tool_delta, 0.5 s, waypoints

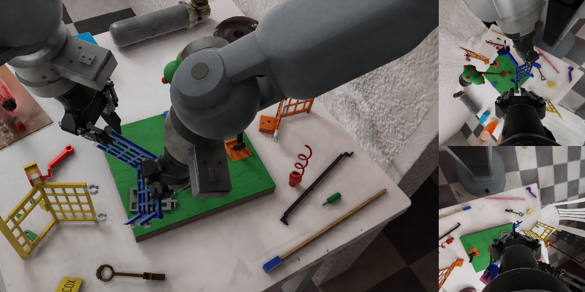R -53 644 348, -28 96 7, -94 -26 -22, 5. L -121 578 419, 23 96 17, -39 26 -88, 21. Camera 845, 6 81 58, 100 -8 0

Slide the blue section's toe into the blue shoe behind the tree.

R500500500500500500495 L500500506500499500479
